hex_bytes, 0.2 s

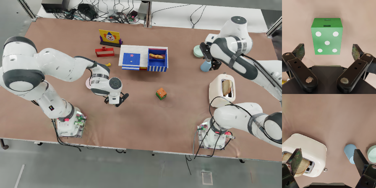R 449 860 593, 0 100 0, -28 0 96, 85. L -199 1114 463, -20 97 17, -64 0 -77, 85. Camera 1190, 2 92 40, 100 -2 0

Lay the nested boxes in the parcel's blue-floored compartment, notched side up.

7C77F37E27F07F07FF004800800800800800800000
